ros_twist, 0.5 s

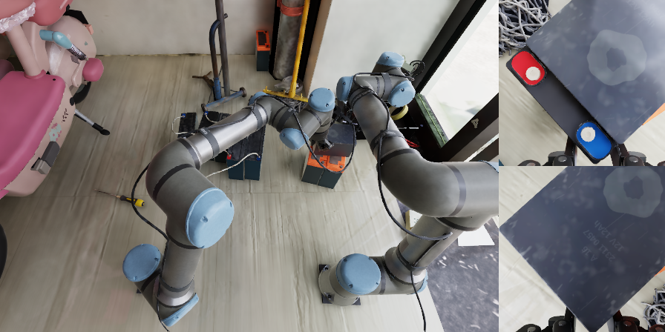R 553 -395 246, -14 14 -98, 72 69 -1, 30. L 467 -246 245, 20 -20 -96, -72 -70 0, 32. Camera -184 -2 1075, 55 2 -84, 5 -100 1

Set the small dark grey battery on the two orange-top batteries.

right_twist: {linear: {x: 0.000, y: 0.001, z: -0.009}, angular: {x: 0.00, y: 0.00, z: 0.00}}
right_gripper: {position: 0.000}
left_twist: {linear: {x: -0.001, y: -0.001, z: -0.009}, angular: {x: 0.00, y: 0.00, z: 0.00}}
left_gripper: {position: 0.022}
